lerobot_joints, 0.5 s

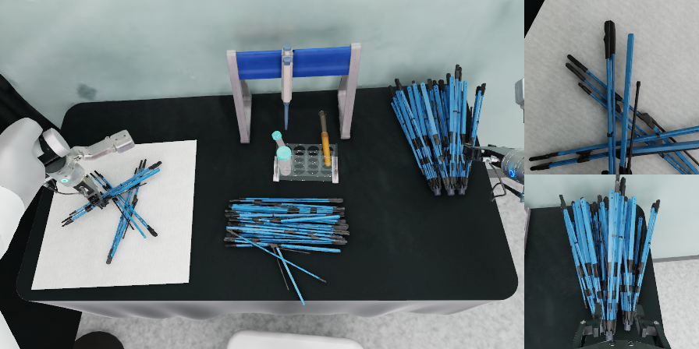R joints 40 69 -41 -98 101 46 -35, 531 -396 182, 64 -2 -77, -5 -100 -2, 40. L joints -87 49 127 -42 -42 24 -60, 475 499 42, -1 1 -100, -79 -61 0, 20. Camera 152 -11 876, 42 10 -90, 3 -100 -9
{"right_j1.pos": 39.9, "right_j2.pos": 69.2, "right_j3.pos": -41.4, "right_j4.pos": -97.7, "right_j5.pos": 100.7, "right_j6.pos": 45.6, "right_j7.pos": -34.8, "right_grip.pos": 57, "left_j1.pos": -87.0, "left_j2.pos": 48.8, "left_j3.pos": 126.6, "left_j4.pos": -42.0, "left_j5.pos": -42.4, "left_j6.pos": 23.6, "left_j7.pos": -60.2, "left_grip.pos": 29}

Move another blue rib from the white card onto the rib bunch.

{"right_j1.pos": 39.9, "right_j2.pos": 69.2, "right_j3.pos": -41.4, "right_j4.pos": -97.7, "right_j5.pos": 100.7, "right_j6.pos": 45.6, "right_j7.pos": -34.8, "right_grip.pos": 57, "left_j1.pos": -100.5, "left_j2.pos": 55.6, "left_j3.pos": 127.8, "left_j4.pos": -60.9, "left_j5.pos": -39.0, "left_j6.pos": 35.7, "left_j7.pos": -61.0, "left_grip.pos": 0}
